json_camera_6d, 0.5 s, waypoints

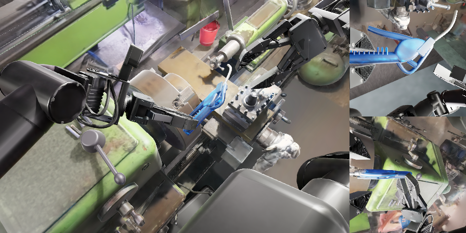R 172 -96 469, -71 51 48, -69 -62 -37, 56. L 41 15 498, 90 27 33, 25 29 -92, 22. Camera 662, 0 -42 -91
{"right": {"position": [0.172, -0.096, 0.469], "rotation": [-0.110, 0.595, -0.796, -0.691, -0.622, -0.369], "gripper": 0.056}, "left": {"position": [0.041, 0.015, 0.498], "rotation": [0.345, -0.919, -0.191, 0.252, 0.287, -0.924], "gripper": 0.022}}

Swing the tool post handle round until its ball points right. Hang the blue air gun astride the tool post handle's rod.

{"right": {"position": [0.104, -0.045, 0.509], "rotation": [-0.099, 0.591, -0.800, -0.693, -0.618, -0.371], "gripper": 0.057}, "left": {"position": [0.040, 0.016, 0.498], "rotation": [0.343, -0.920, -0.190, 0.250, 0.284, -0.926], "gripper": 0.000}}
